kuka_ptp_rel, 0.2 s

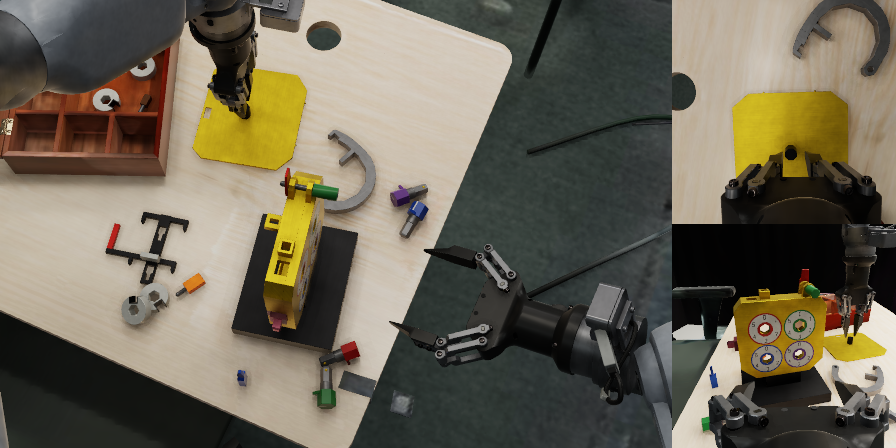R joints -40 61 -6 92 17 -14 -61, 418 81 117, 5 93 -36, 100 -5 0, 90. L joints -26 -48 87 -55 -27 21 60, 590 372 35, 2 -1 -100, -97 -23 -1, 25. Camera 108 33 1015, 35 15 -92, 40 -92 0

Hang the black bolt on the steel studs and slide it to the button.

L: PTP_REL {A1 -0.81, A2 3.22, A3 -0.18, A4 -3.90, A5 -0.20, A6 0.18, A7 -0.52}
L: GRIP(26.6)
